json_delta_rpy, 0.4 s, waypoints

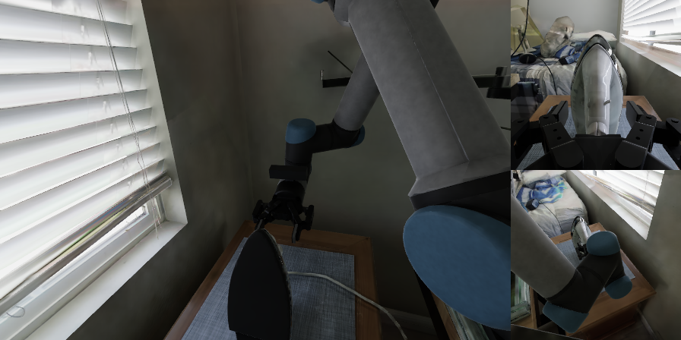R 391 -77 175, 0 99 -16, 100 0 0, 68. Camera 269 344 500, 33 -87 -37, -94 -32 -8

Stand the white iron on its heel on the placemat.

{"arm": {"position": {"x": 0.1, "y": -6.0, "z": 1.0}}}
